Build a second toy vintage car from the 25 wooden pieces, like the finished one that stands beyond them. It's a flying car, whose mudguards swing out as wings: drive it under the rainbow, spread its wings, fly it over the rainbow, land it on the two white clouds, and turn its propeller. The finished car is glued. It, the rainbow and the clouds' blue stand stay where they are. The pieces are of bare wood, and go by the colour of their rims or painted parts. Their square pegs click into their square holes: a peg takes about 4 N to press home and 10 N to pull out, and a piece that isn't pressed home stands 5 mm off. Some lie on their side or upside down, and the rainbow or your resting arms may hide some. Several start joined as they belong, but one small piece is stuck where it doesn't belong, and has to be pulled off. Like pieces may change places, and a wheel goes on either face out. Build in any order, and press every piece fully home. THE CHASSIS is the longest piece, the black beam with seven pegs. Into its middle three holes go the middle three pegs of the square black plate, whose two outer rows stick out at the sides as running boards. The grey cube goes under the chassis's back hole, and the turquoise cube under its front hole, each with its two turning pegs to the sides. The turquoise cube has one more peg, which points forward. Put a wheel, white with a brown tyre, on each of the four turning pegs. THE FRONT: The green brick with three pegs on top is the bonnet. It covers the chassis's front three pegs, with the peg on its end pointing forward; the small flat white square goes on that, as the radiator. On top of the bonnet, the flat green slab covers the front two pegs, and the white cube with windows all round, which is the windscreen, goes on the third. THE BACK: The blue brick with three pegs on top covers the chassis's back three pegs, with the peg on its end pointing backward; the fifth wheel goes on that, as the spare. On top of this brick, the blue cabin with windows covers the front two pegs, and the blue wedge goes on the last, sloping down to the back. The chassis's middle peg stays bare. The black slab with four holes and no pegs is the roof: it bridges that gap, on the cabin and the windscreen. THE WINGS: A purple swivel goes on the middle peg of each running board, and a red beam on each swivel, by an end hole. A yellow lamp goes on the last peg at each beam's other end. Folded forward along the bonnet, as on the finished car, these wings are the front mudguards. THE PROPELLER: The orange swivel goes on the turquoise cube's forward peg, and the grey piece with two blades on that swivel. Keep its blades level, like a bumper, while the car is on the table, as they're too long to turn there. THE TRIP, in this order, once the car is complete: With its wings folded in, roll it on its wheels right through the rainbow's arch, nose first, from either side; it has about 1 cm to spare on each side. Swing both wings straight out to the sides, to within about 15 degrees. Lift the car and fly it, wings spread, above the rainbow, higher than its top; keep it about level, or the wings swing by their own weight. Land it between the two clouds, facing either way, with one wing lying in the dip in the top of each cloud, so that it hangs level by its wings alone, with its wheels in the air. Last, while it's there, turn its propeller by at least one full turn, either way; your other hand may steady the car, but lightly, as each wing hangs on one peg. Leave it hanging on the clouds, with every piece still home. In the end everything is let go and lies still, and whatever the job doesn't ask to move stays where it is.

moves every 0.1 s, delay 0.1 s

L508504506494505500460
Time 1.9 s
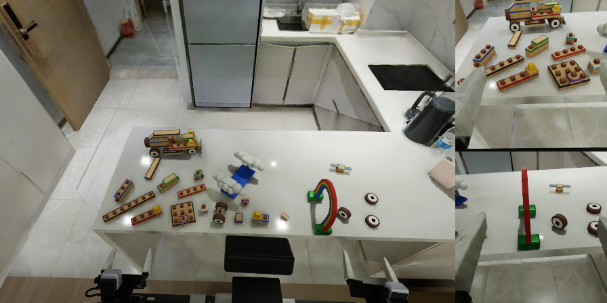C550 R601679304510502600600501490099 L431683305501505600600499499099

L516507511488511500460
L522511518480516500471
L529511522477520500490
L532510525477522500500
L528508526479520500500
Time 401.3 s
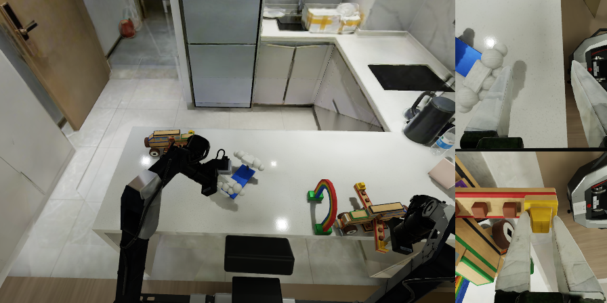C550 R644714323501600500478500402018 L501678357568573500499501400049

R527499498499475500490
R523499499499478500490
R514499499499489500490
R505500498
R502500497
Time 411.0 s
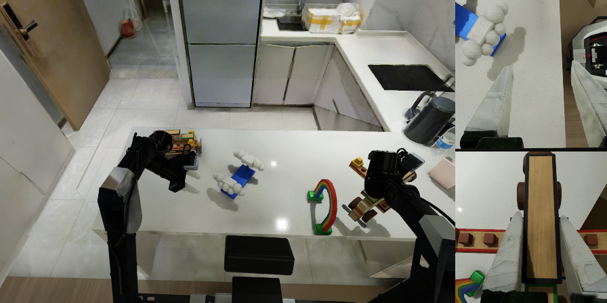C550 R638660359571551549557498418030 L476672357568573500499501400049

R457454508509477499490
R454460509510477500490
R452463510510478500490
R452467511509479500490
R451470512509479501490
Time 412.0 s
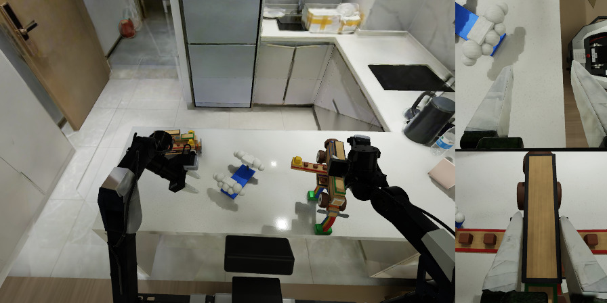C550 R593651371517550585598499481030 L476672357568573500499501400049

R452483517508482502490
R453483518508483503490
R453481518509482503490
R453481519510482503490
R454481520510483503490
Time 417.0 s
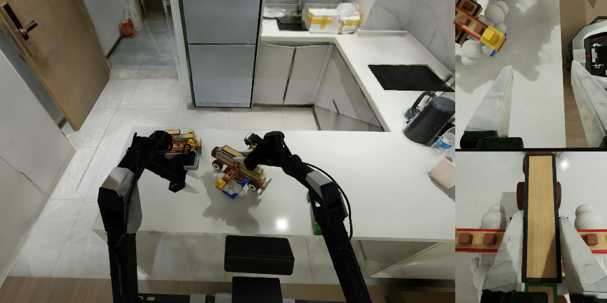C550 R510691405429550549557501582030 L476672357568573500499501400049

R498462504509500505490
R498464504509500505490
R498464503508500504490
R498462503508500504490
R498462504508500505490
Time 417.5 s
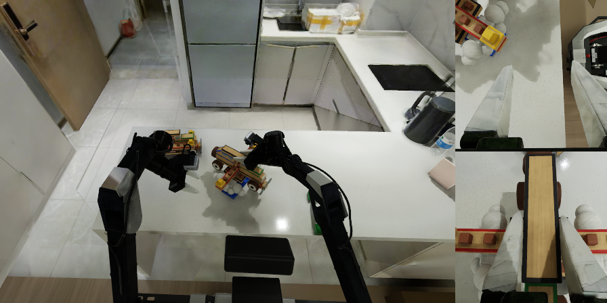C550 R510690405429550549557501582030 L476672357568573500499501400049

R498464503508500505490
R498465503508500504490
R498465503508500504490
R498463504509500505490
R498463504509500505490
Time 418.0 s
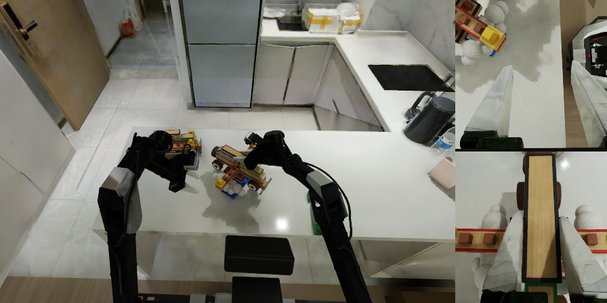C550 R510690405429550549557501582030 L476672357568573500499501400049

R498464503508500504490
R498463503508500504490
R498463503508500505490
R498463504508500505490
R498464503509500504490
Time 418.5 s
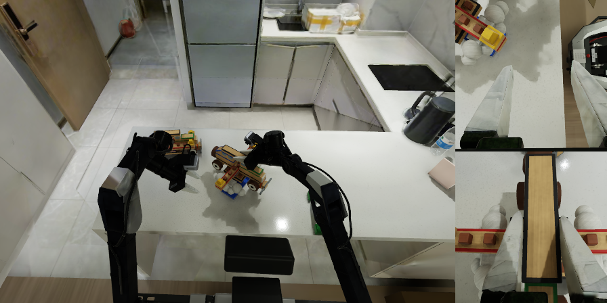C550 R510690405429550549557501582030 L476672357568573500499501400049

R499464503509500504490
R500465503508501505490
R501466504509501506490
R501468504509501506490
R501471504509501505490
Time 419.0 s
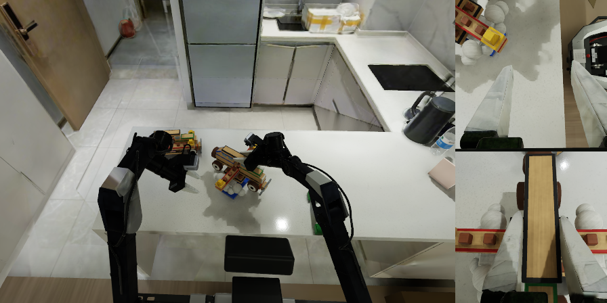C550 R510692405429549550557501582030 L476672357568573500499501400049

R501474504508500505490
R500474505508500505490
R500474505508501504490
R500476505507501503490
R500480504505500503490
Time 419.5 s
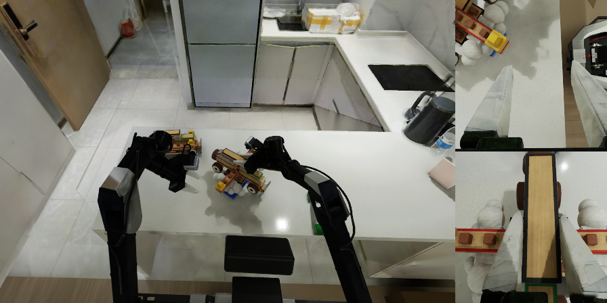C550 R510695404428549550557501582031 L476672357568573500499501400049

R500485503504500502490
R500490502503500501490
R501496501501501500490
R501500501
R501502500500501500490
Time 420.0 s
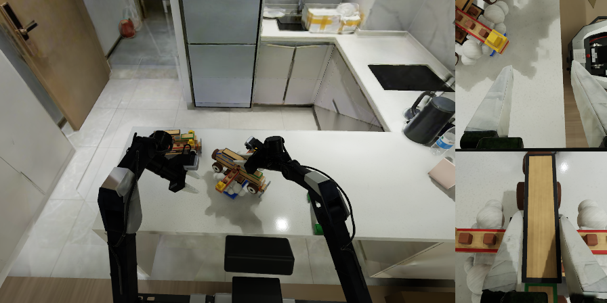C550 R510695404428548550557500582031 L476672357568573500499501400049

hold
hold
hold
hold
hold
hold
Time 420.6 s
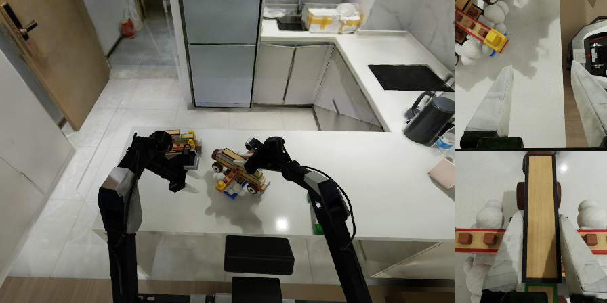C550 R510696404428548550557500582031 L476672357568573500499501400049

hold
hold
L504505497501498503460
L508509495503497507460
L518515492507494511465
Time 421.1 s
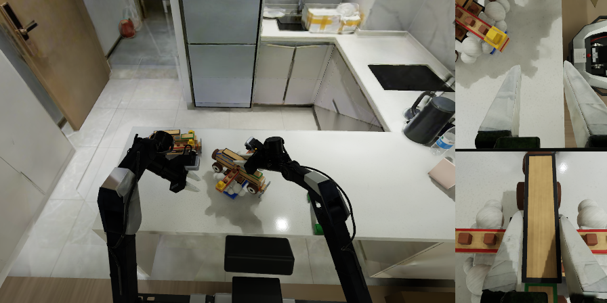C550 R510696404428548551558500582031 L476674357566575502502501400026

L525518492510491512484
L533522491512488510500
L536525494514486509500
L540526496515485505500
L542526498516483501500
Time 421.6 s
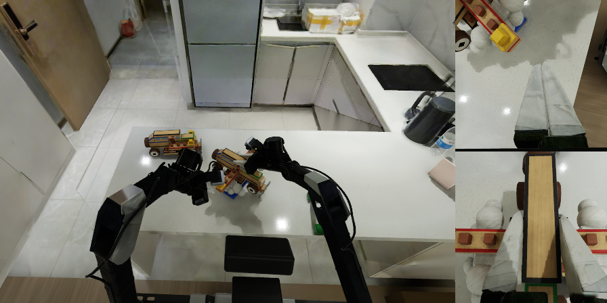C550 R510696404428548551558500582031 L489684357547582532525523406000

L543526502516482496500
L545526504516483493500
L547529509515482489500
L549530510515482486500
L551530514514482481500
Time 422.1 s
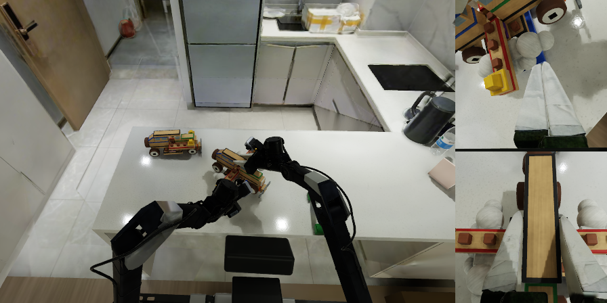C550 R510696404428548551558500582031 L511695362537561570561540432000

L554530517514482477500
L554529520513483476500
L555527522512485474500
L548520521509488476500
L541516519507490479500
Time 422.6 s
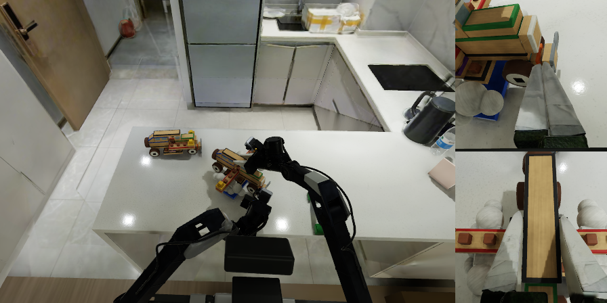C550 R510696404428548551558500582031 L536708371530530590591518463000

L529509516505493484500
L522504512504496488500
L511500507503497494500
L505498502502499498500
L502498499
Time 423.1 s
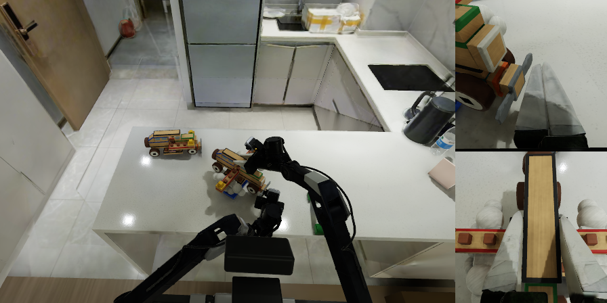C550 R510695404428548551558500582031 L547712377526519595596501473000

hold
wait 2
L494492503
L488486506502499500500
L482488510
L478493513
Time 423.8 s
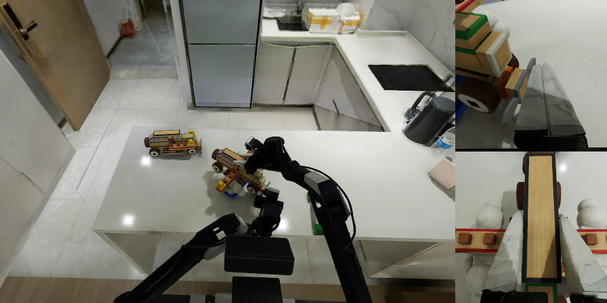C550 R510695404428548551558500582031 L545709377526517595596501473000

L481508506
L486517497
L492522492
L494527491
L495528493
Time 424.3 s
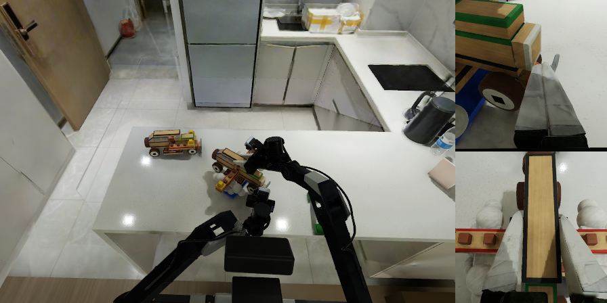C550 R510695404428548551558500582031 L538713379525515596597500475000

L496527495
L499525498
L501526501
L505524507
L507520512
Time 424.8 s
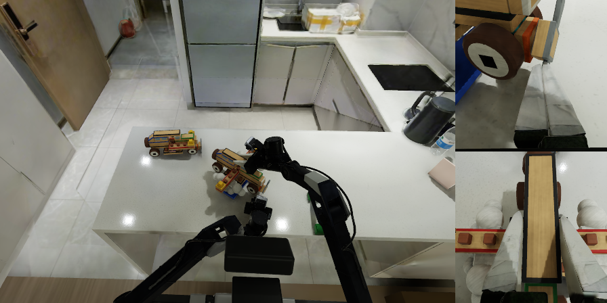C550 R511695404428548551558500582031 L538725377525516595597501474000

L510514517
L510510521
L511506522
L511503523
L511499509
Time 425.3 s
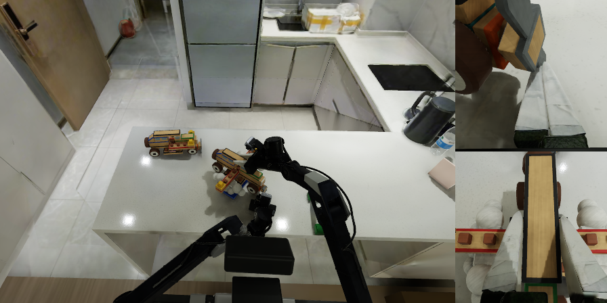C550 R511695404428548551558500582031 L544731385526516595596501474000

L509496494
L508490487
L507484484
L502477489
L498474493
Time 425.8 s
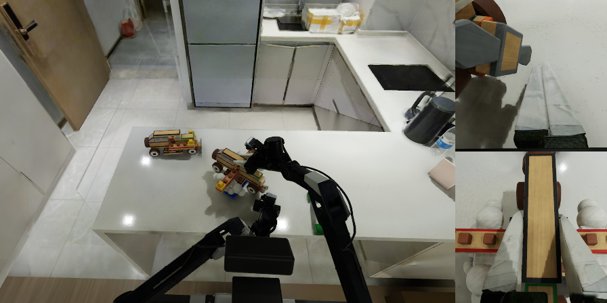C550 R511695404428548551558500582031 L547727382526517595596502473000

L496474495
L496474495
L497475494
L497475495
L496476496
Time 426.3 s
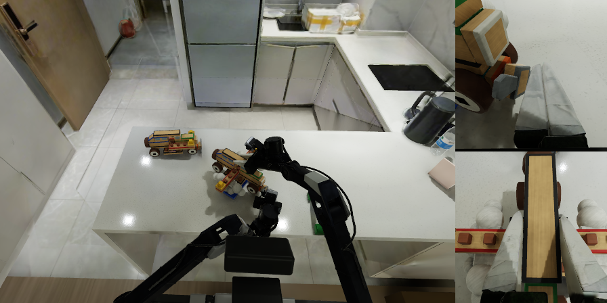C550 R511695404428548551558500582031 L546715379526516595596501473000

L495476496
L497485497
L499493499
hold
L499502500
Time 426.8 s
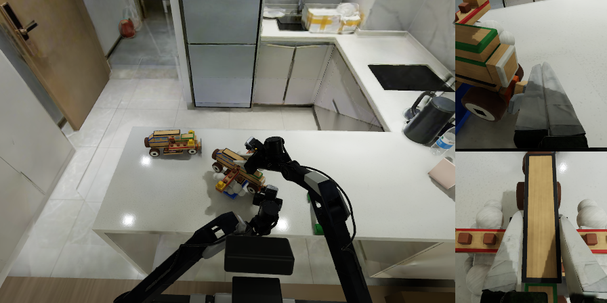C550 R511695404428548551558500582031 L545707378526515595596501473000

hold
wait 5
L493501504
L486501507
L483507505
L485509501
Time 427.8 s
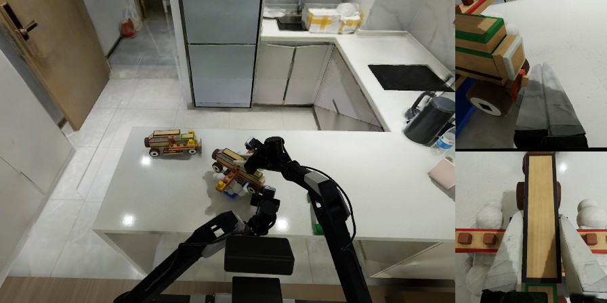C550 R511695404428548551558500582031 L543709379526517595596502474000

L491516495
L495520492
L496524492
L497527492
L498527495
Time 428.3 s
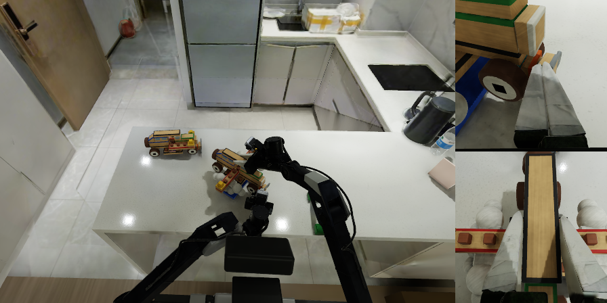C550 R511695404428548551558500582031 L537716378525516596597500475000

L500525497
L503524502
L505522507
L509517512
L510512516
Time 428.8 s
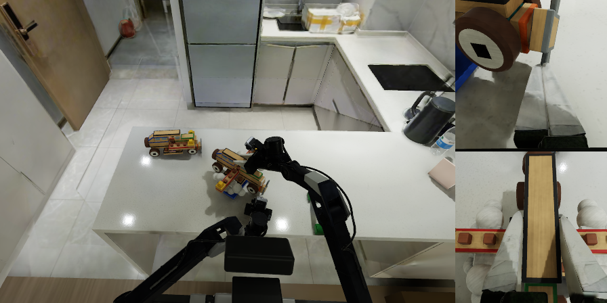C550 R511695404428548551558500582031 L538728378525517595597501474000

L511508519
L512505520
L512503517
L512501514
L512497501
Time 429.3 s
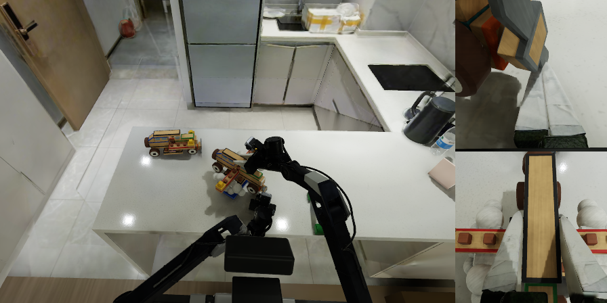C550 R511695404428548551558500582031 L543731385525517595597501474000

L511492489
L508486485
L506479486
L501474492
L499474494
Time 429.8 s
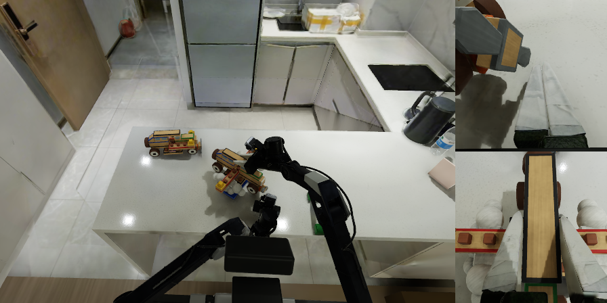C550 R511695404428548551558500582031 L547728382526517595596502473000

L498474495
L498476495
L499476494
L498475495
L498475496
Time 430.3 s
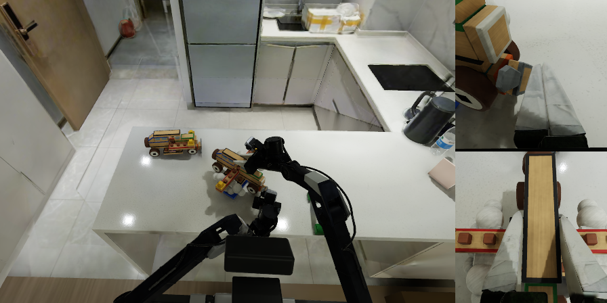C550 R511695404428548551558500582031 L545716379526517595596501474000

L498475496
L499484497
L501493498
hold
hold
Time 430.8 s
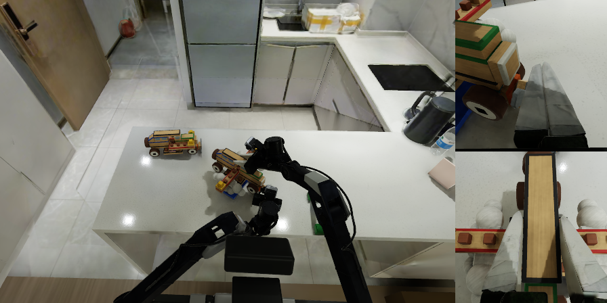C550 R511695404428548551558500582031 L544708378526516595597501474000

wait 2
L493500504
L486499508
L484505505
L485508501
L491516495
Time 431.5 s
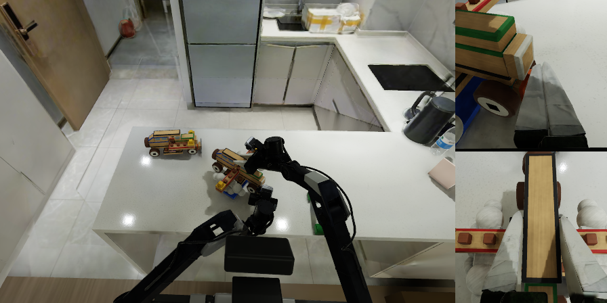C550 R511695404428548551558500582031 L540710380525517595597501474000

L494520493
L495525493
L496526493
L498525496
L499524498
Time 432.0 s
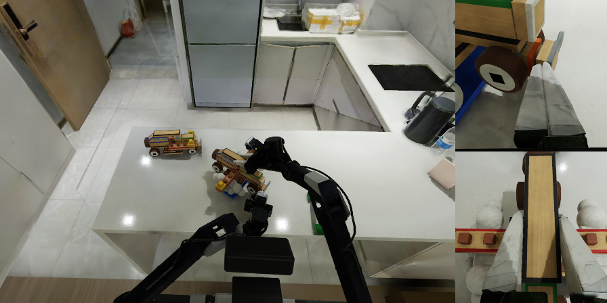C550 R511695404428548551558500582031 L537718377525516595597501475000

L502522503
L505521507
L508515513
L509511517
L510507520
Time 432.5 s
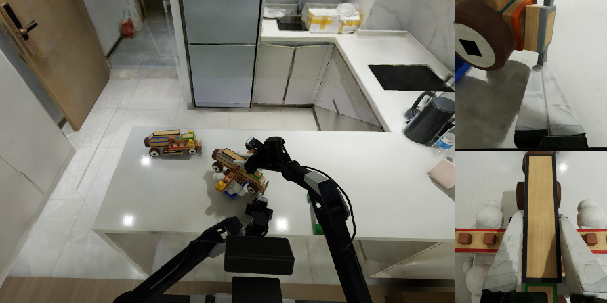C550 R511695404428548551558500582031 L539729379526517595597501474000

L511503521
L512501518
L512500515
L511496502
L509492490
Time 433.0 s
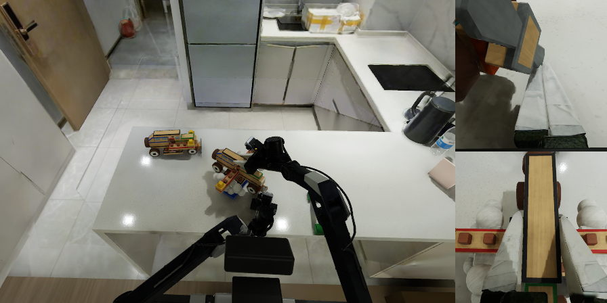C550 R511695404428548551558500582031 L544732386525517595597501474000

L513491485
L517491484
L511494491
L504495498
L500496502
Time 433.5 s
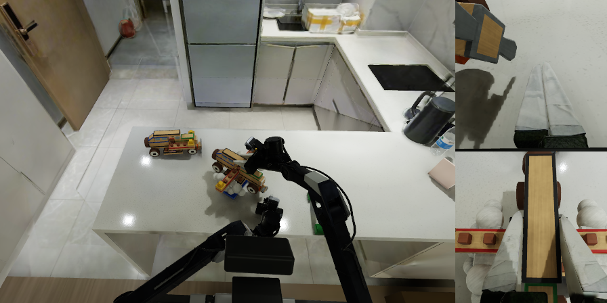C550 R511695404428548551558500582031 L550730380526517595596502473000

L499496503
L499496503
L499496503
L499496502
L499497502
L499497502
L499498501
L499498501
L500497501
L500497502
L500497501
L499498501
L499498501
L500497501
L500497501
L500497502
L500498501
L499498501
L499498501
L500498501
L500498501
L499498501
R500500500500500500518 L506485501
R500500500500500500518 L512472502
R506487496500500500514 L515464502
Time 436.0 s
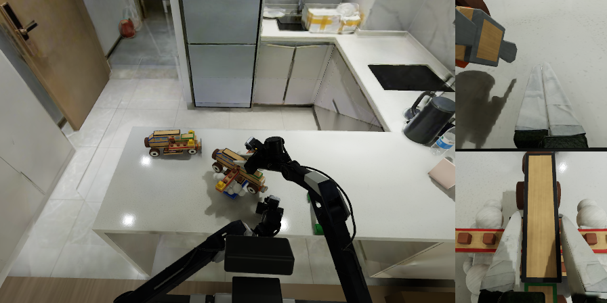C550 R511696405429548551558500581039 L550729381525518595596503474000

R510473491 L516464500
R516457485 L510480499
R520447482 L504492499
R517456483
R513468486
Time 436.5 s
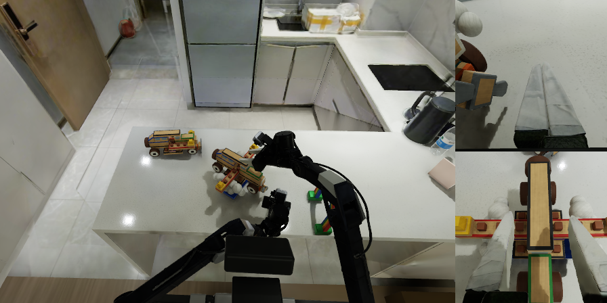C550 R518681399429549551559500581047 L555718381526516595596501474000

R505487491
R500497495
R498501497
R498501498
R498500498
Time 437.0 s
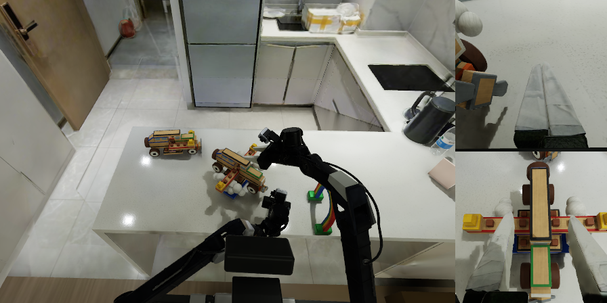C550 R521676396429549551559500581047 L555718381526516595596501474000

R498499499
R498498499
R498498499
R498499499
R498499499
R498498499
R498498499
R498498499
R498498499
R498498499
R498498499
R498498499
R498498499
R498499499
R498499499
R498498499
R498498499
R498499499
R498499499
R498499499
R498499499
R498498499
R498499499 L507498490500500501540
R498499499 L513495479499500501540
R498499500 L517494474500501500529
R498499500 L515491477501501499510
